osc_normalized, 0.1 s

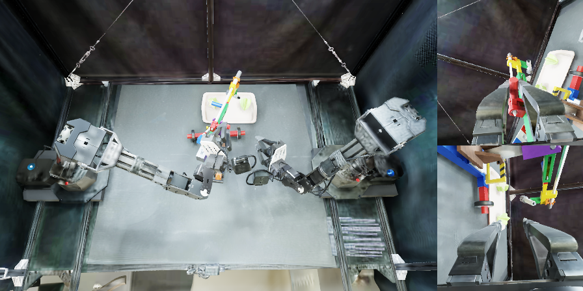R 82 -161 122, 78 57 -24, 30 0 95, 28. L 86 -46 229, 93 -37 -6, -21 -37 -91, 11. Camera -319 -5 974, 41 -2 -91, -2 -100 2

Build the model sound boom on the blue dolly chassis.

[0.000, 0.000, 0.000, 0.000, 0.000, 0.000, 0.05, 0.000, 0.000, 0.000, 0.000, 0.000, 0.000, 1.00]
